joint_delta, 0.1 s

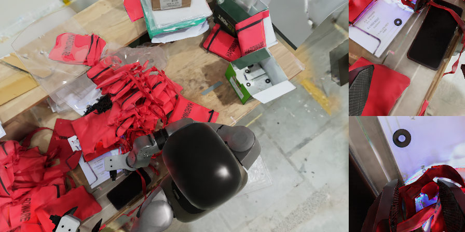R joints -70 20 63 31 72 59 -32, 178 204 27, 19 48 -86, 93 -37 0, 34. L joints 71 68 54 15 -50 -25 -87, 80 342 151, 39 -54 -75, -82 -58 -1, 82. Camera 24 53 876, 25 -13 -96, -52 -86 -2

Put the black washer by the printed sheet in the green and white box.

R484534508524484479510501 L500500500500500500500501
